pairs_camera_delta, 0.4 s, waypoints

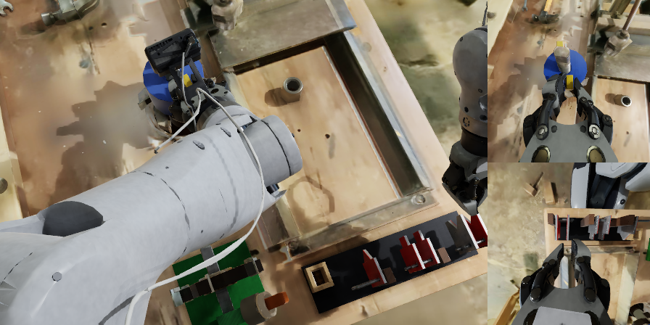R 332 60 677, 14 76 64, -94 30 -16, 13. L -88 -124 730, -40 -50 77, 87 -47 15, 13. Camera 798, 0 -32 -95

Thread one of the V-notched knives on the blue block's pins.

R: position x=+2 y=+19 z=+21 rotation rx=-0.1 ry=+0.0 rz=+0.0 | L: position x=+0 y=+0 z=+0 rotation rx=+0.0 ry=+0.0 rz=+0.0 grip=+13
